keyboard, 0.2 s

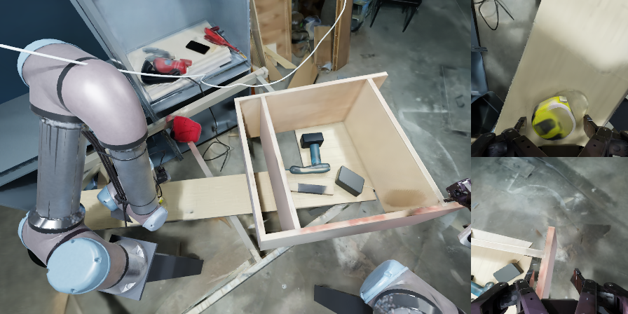R 517 620 124, 22 96 15, 32 7 -94, 64. L -438 956 267, -23 96 -13, 49 0 -87, 87. Camera 966, -7 90 43, 100 8 0

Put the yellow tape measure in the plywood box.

R> x1 L> a1 f3 s1 x4
